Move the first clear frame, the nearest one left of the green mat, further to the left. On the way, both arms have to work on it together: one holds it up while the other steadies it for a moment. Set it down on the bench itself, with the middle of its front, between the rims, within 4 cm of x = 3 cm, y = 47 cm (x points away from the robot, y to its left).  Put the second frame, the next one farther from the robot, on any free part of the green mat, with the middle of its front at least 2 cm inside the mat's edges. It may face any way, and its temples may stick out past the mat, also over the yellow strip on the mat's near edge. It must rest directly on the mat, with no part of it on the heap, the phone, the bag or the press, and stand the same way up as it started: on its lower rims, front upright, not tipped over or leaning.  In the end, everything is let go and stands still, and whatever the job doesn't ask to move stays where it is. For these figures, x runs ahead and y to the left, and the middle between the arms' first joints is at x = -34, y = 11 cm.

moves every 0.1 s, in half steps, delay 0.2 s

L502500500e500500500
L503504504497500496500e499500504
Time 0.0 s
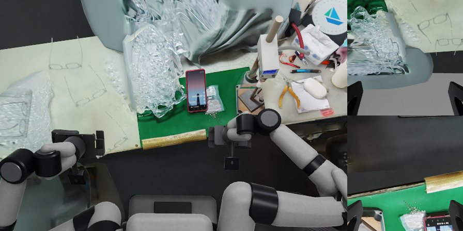C570 R544769320500600497400501506089e603702262 L437721318506582558400504505090e393721234

L507508505495500493500e497498507
L516508507492500487500e496498511
L521510512489500484500e495496515
L525510514486500480500e493494520
L529508515486500478500e494492521
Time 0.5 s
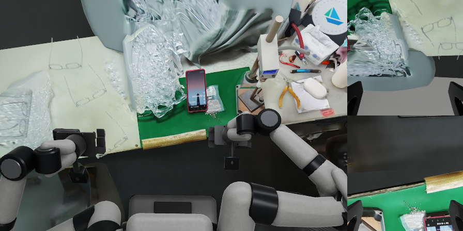C570 R544769320500600497400501506089e603702262 L439723319512584554401511505090e392721236

L533508516483500475500e494492523
L538508519481498473500e493490528
L540506521480498469500e493490530
L542506521478498469500e493488530
L542506521476496468500e493486530
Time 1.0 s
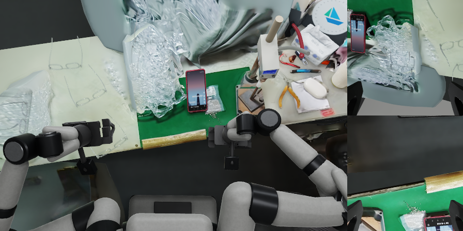C570 R544769320500600497400501506089e603702262 L447726324531586541406534500090e390719242

L545504522476494468500e494484532
L544504527474492468500e494482532
L544506529472490469500e494480534
L542504529470486469500e496478531
L538506530470484471500e495476529
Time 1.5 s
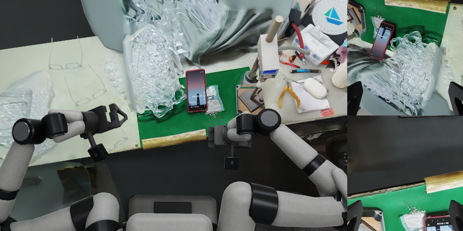C570 R544769320500600497400501506089e603702262 L458729330553581524420558483090e389716249

L534510532470482471500e497474529
L531514533469480473500e497472527
L525518534467476476500e499470527
L519522535467474478500e498470523
L514528534468472481500e500470520
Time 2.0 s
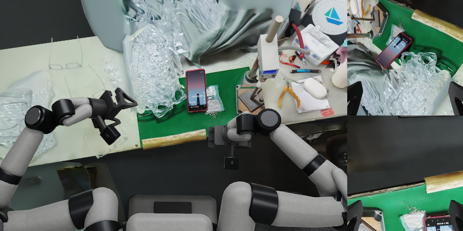C570 R544769320500600497400501506089e603702262 L466733339570570514442567453090e388710256

L506534533469470485500e501468518
L500534531471468487500e501464516
L491542528470466491500e502462512
L484556521468464494500e502464510
L474580513465462496500e501470508
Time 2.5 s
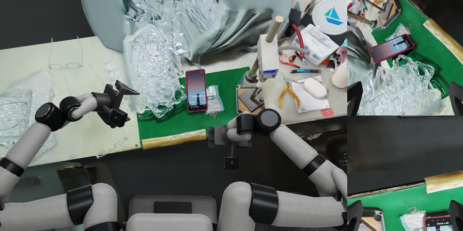C570 R544769320500600497400501506089e603702262 L468740346576563516468558425090e388702260

L471570509467458500500e503468504
L471544509476464504500e504464501
L462550501477466506500e506468497
L455562488475464507500e505470495
L453564476475464509500e506468491
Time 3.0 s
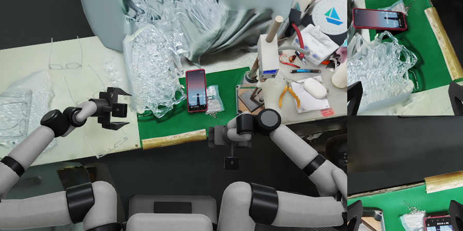C570 R544769320500600497400501506089e603702262 L460758348570567523498534406090e389695261

L451550478480466512500e506468491
L448548473480470514500e506472489
L448550463480470514500e506474489
L448548461480472514500e506476487
L450540460482474513500e506476487
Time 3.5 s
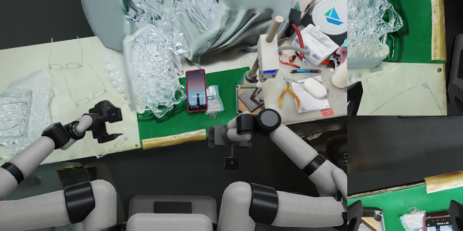C570 R544769320500600497400501506089e603702262 L449775340557578526525514404089e390688259

L455536455484476511500e506478487
L457534453484478511500e506480487
L462526458486482511500e506484487
L467520463488484510500e504484489
L469518467490486510500e504488491
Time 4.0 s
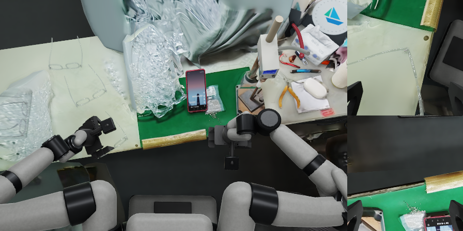C570 R544769320500600497400501506089e603702262 L439784329544586524541504409089e391684256

L474516470491488508500e504490491
L485512474492492503500e503492493
L488506488496494503500e501494496
L489504494e502496498
L493504493
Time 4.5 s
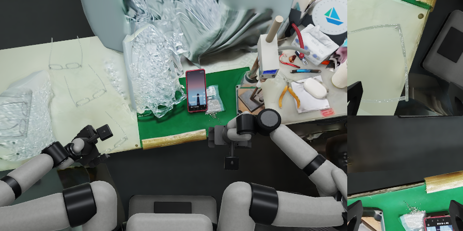C570 R544769320500600497400501506089e603702262 L434787323538590523548502412089e392682255

L493504493
L493504493
L493504493
L495504493
L495502495
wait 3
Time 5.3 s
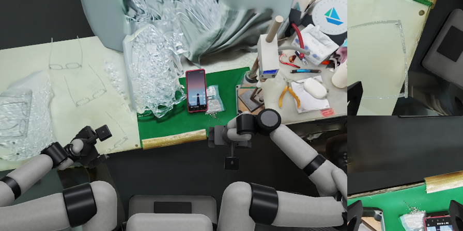C570 R544769320500600497400501506089e603702262 L434787323538590522549501413089e392681255

hold
L498516498500500500460
L498530498500500500460
L495552497500500500471
L499562492498502500492
L499556492
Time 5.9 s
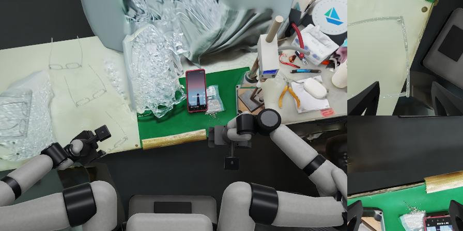C570 R544769320500600497400501506089e603702262 L432791322537590523550502413044e392684255

L502536498
L498528500
L499526504
L501526504
L503520506
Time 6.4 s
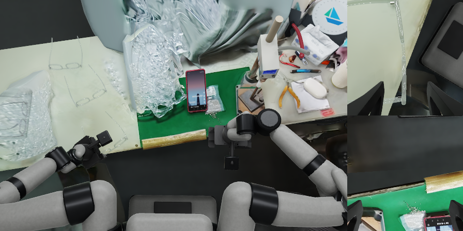C570 R544769320500600497400501506089e603702262 L431801320536591520550500413044e390691257

L501514506
L501512506
L501512506
L501514506
L501514508
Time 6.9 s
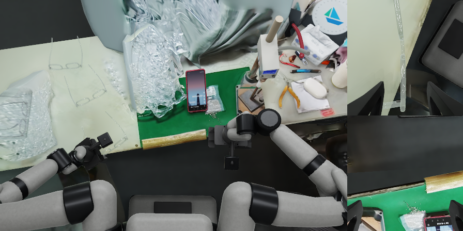C570 R544769320500600497400501506089e603702262 L431805320536591520550499413044e390695258

L501508506
L503502506
L501500506
L501500506
L501500506
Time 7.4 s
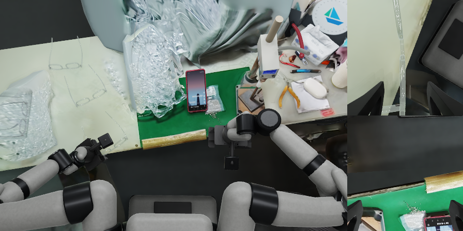C570 R544769320500600497400501506089e603702262 L431807320537591520550499413044e390696258

L501500504
hold
hold
L500500502502500500460
L500500502500500500460
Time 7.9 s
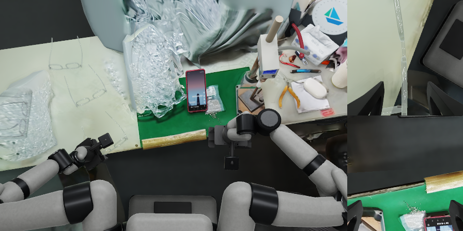C570 R544769320500600497400501506089e603702262 L432807321537591521549500413044e390697258

L500500500500500500471
L500500498500500500492
hold
hold
hold
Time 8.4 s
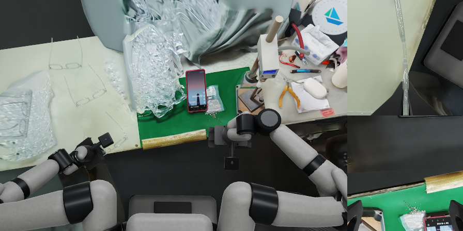C570 R544769320500600497400501506089e603702262 L432807321537590522549501413003e390695258

L500498498
L500494500
L500466500
L500440500
L503418504
L500414502
L496432501498504500498
L492450503498508500498
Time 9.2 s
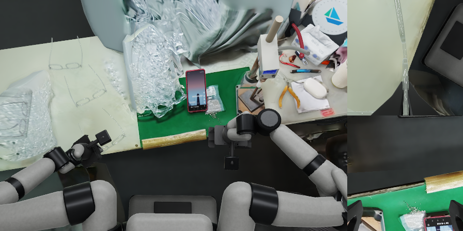C570 R544769320500600497400501506089e603702262 L431794321536590523549502413003e391687256

L485474509500520498498
L481484518502532498498
L465494521500536500498
L467500518498538500498
L471502518498538498498
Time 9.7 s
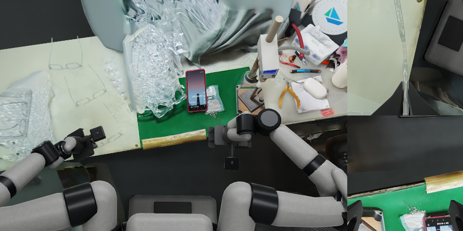C570 R544769320500600497400501506089e603702262 L426787324540591515531502405003e392681255

L473502517498538498498
L470502516500538500498
L472502515500540498498
L472502515498538498498
L476502515498532500498
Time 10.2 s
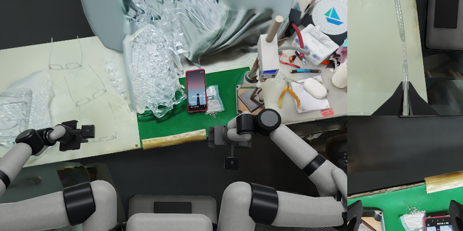C570 R544769320500600497400501506089e603702262 L418787329542591500496502400003e391687258

L485502509498524498498
L489502508500520498498
L487502508500518500498
L489500506500514500498
L491500506498514500498
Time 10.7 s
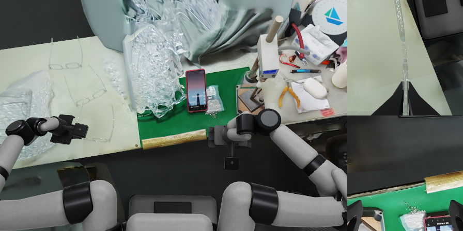C570 R544769320500600497400501506089e603702262 L413787332541591491474502403003e390695261

L491500504498514500498
L493500505500512498498
L491500506500512498498
L494500503500508500498
hold
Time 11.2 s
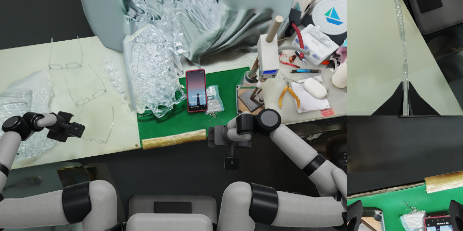C570 R544769320500600497400501506089e603702262 L410787334540591486464502407003e390700262

hold
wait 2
R498502502e500502500
R492504510503500504500e499508504
R482508522507500507500e498514509
R474514533510500510500e494522513
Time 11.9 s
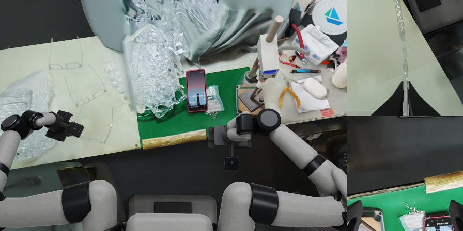C570 R543769321500600497400500506089e603704263 L409787334540591486463502407003e390701263

R463518541513498514500e491530518
R452518550517498515500e488534523
R441520554519496517500e483538528
R429520558520494519500e478542535
R420518562520490521500e473542540
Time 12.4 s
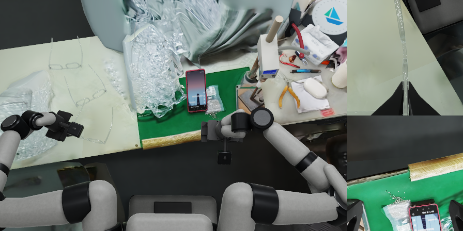C570 R534775330489599509401489503089e600710267 L409787334540591486463502407003e390701263

R407516560522486522500e468542545
R394514556526482520500e462540548
R383510550526478520500e455538551
R373504542526474520500e449534554
R366500535528470517500e443528555
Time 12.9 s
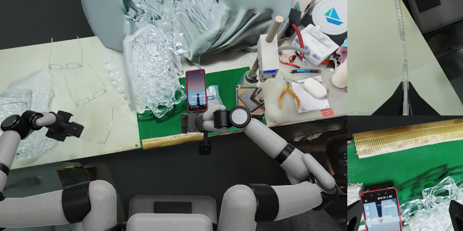C570 R512781343470592525405473485089e592720278 L409787334540591486463502407003e390701263

R357496520530464517500e437524556
R355492508529460515500e435518555
R357488496529456513500e430512552
R359486483530454511500e428508550
R362484470530452509500e427502546
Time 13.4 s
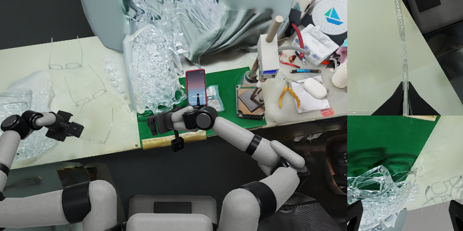C570 R478782347450580533419470449089e577726290 L409787334540591486463502407003e390701263

R373484460527450505500e428498542
R385484458527452503500e430494537
R398486452527454501500e435490532
R411492449524456500500e442488525
R426492453522460500500e447488520
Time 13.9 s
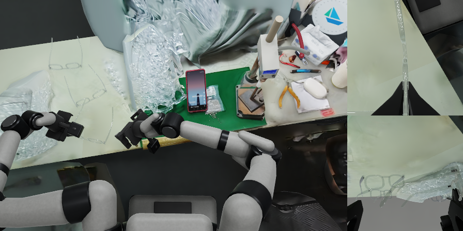C570 R449780337434571526450485415089e561726300 L410787334540591486463502407003e390701263

R439494458518466499500e454490517
R453496464514472497500e462490513
R467498474512478498500e471492509
R481498485508486499500e485494505
R493500493e494498501
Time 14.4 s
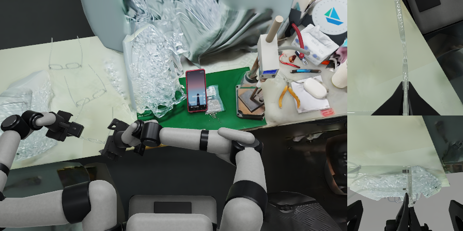C570 R436780327430569517475499403089e551724303 L410787334540591486463502407003e390701263

hold
hold
hold
hold
R494504501500500500460
R488508502500500500460
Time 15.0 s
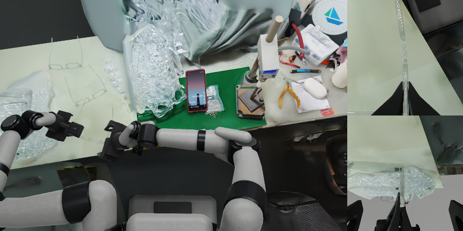C570 R435780326429569516478500403089e549724304 L410787334540591486463502407003e390701263

R490506500500500502465
R489506498498500502486e486468511
R491512498e482458513
R493506507
R488498510
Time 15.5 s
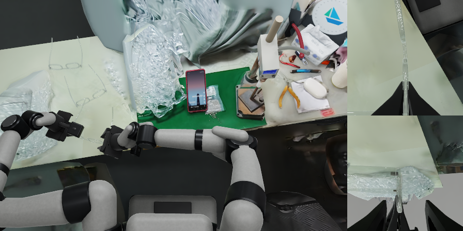C570 R433784325429569515478498402040e546721305 L410787334540591486463502407003e390701263

R489502504
R491504504e481470508
R492504501e481462508
R495502507
R490496510
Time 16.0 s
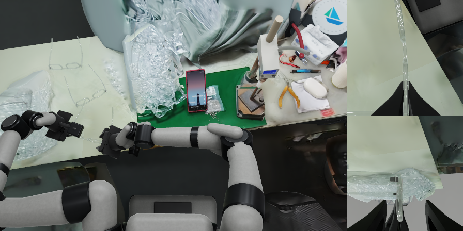C570 R432785325429569515478498402040e543717306 L410787334540591486463502407003e390701263

R491502504
R490504502e482482503
R490506502e480480504
R494504503
R491500504
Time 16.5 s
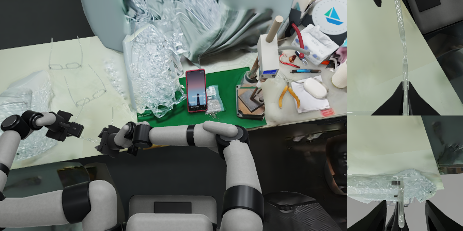C570 R430786326429569515478499402040e540714307 L410787334540591486463502407003e390701263

R490502502
R492502501500500500460
R496500501500500500460e492492501
R498500498498502500475e494492501
R500500498498500500495
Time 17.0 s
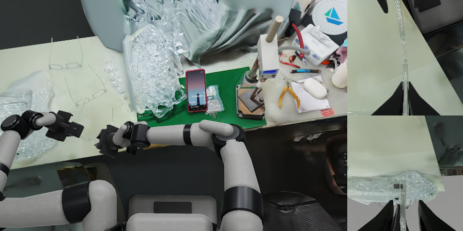C570 R429786328429569517478501403005e538712307 L409787334540591485463501407003e390701263

R497500496
hold
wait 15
R500500500500500500540
R500500500500500500540
R502500502502502500540
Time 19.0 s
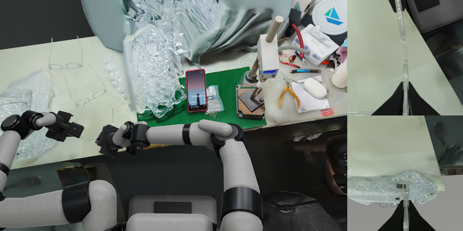C570 R428786327429569516478500402012e537711307 L409787333539591485463501407003e390701263

R505500505502502500522
R505502507502502500509
R503500504
R503502504
R503500504
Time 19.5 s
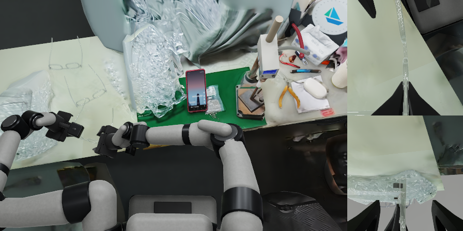C570 R428786327429569516478500402053e537712307 L409787333539591485463501407003e390701263

hold
hold
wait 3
L500508500
L498514500
L490530502498496500498
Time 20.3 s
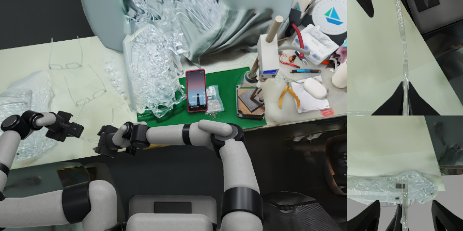C570 R428786328429569517477500403053e537711307 L410787334540591485463501407003e390702263

L478544500498490500498
L464552501498480500498
L451554501498474500498
L446550504500470500498
L450548505500472500499
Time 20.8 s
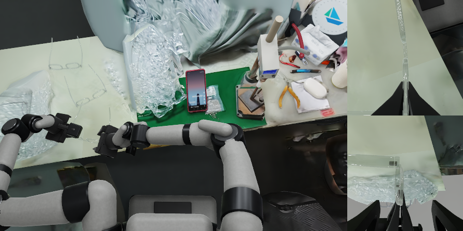C570 R428786328429569517477500403053e537711307 L404796335542590489473501404003e390708264

L468542502500482500498
L486536503500490500498
L496526501
L496520499
L496512499
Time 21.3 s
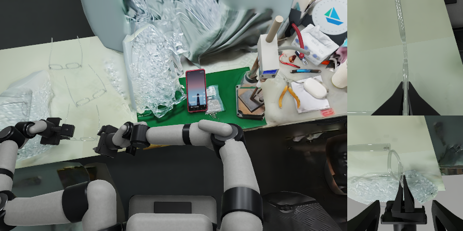C570 R428786328429569517477500403053e537711307 L397805336543590495486501401003e391714264

L496506499
L496504499500500500540
L496504499500500500540
L495504497500500502533
L497502496498500500512
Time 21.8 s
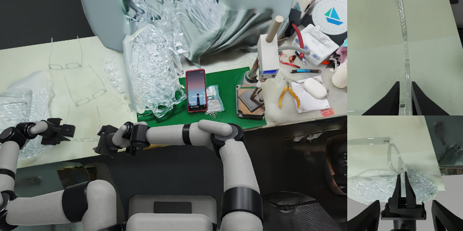C570 R428786328429569517477500403053e537711307 L396806336543590496487501401033e391716264

hold
hold
hold
hold
hold
L500496500
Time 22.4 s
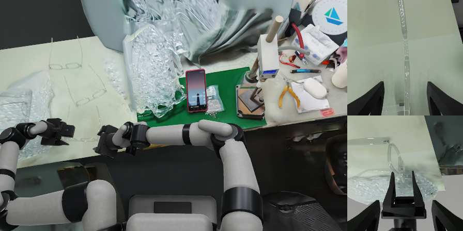C570 R428786328429569517477500403053e537711307 L396807336543590495488501401044e391715264

L500468500
L502440500
L498408502
L495392505
L494410501
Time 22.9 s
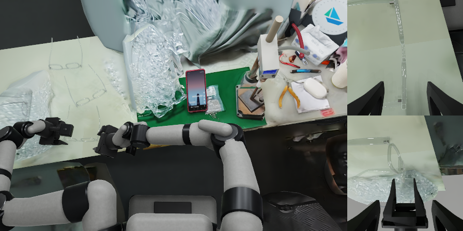C570 R428786328429569517477500403053e537711307 L397797335544590495487501401044e390709263

L496434499
L499470496
L503494495
L503502495
L505502495
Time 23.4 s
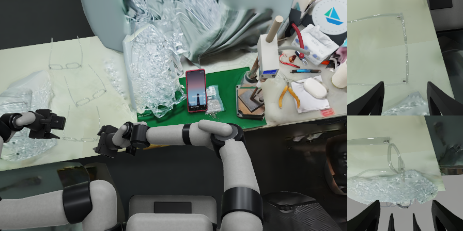C570 R428786328429569517477500403053e537711307 L395783336542590496487502401044e390696261

L506502497
L506502497
hold
hold
hold
hold
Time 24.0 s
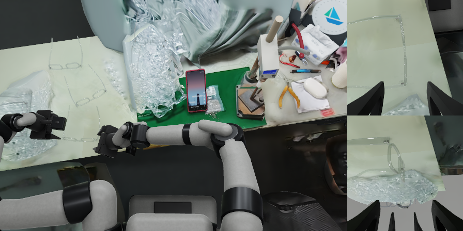C570 R428786328429569517477500403053e538711307 L396783335543590495487501401044e390696261

hold
R507502505498502498500e504500499
R527506513495508497500e516498499
R556510526493514493500e536494497
R583510542492522487500e554488496
R609508551489530486500e568484492
R629504549487534484500e583478487
